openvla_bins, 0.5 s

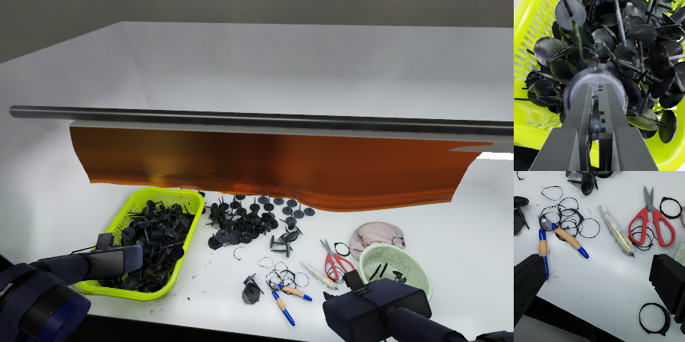R 181 260 525, -20 19 96, 95 -22 24, 58. L -320 201 572, -8 22 97, 99 -11 11, 3. Base. Camera 698, 0 -76 -65

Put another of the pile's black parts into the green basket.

128 128 128 128 128 128 179 92 143 156 131 121 125 0 128 128 128
